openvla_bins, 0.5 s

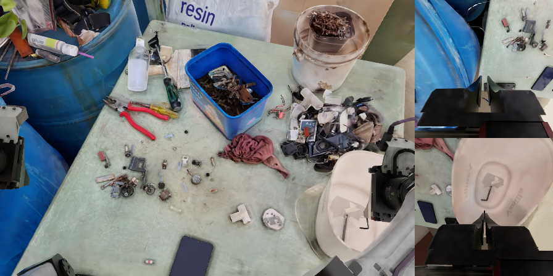R 328 148 658, -3 15 99, 99 10 1, 2. L -389 85 680, 5 9 100, 99 9 -5, 13. Camera 815, 0 -49 -87

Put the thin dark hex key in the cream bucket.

128 152 174 129 145 156 0 128 128 128 128 128 128 38
